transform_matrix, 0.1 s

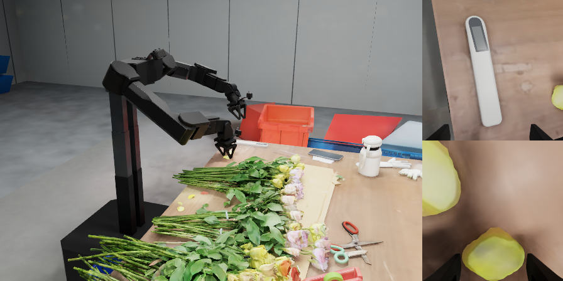R 414 82 16, 9 15 -98, 86 -51 0, 50. L 418 323 147, 46 -24 -85, -18 -97 17, 59. Camera 973 -1739 788, -31 89 -34, 94 33 0
right matrix: 0.505 0.858 0.094 0.414 0.844 -0.514 0.153 0.082 0.180 0.001 -0.984 0.016; gripper: 0.050
left matrix: 0.867 -0.179 0.464 0.418 -0.073 -0.969 -0.237 0.323 0.493 0.172 -0.853 0.147; gripper: 0.059

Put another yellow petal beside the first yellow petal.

right matrix: 0.505 0.858 0.094 0.414 0.844 -0.514 0.153 0.083 0.180 0.001 -0.984 0.022; gripper: 0.060
left matrix: 0.867 -0.179 0.465 0.419 -0.073 -0.969 -0.238 0.323 0.493 0.172 -0.853 0.147; gripper: 0.060
